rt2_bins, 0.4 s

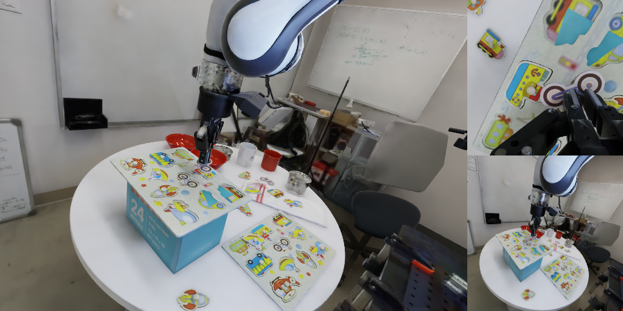R 598 167 239, 0 -1 -100, -50 87 -1, 12. Camera 254 499 485, 56 -72 -42, -69 -68 24

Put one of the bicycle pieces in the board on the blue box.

0 133 137 125 128 128 185 254
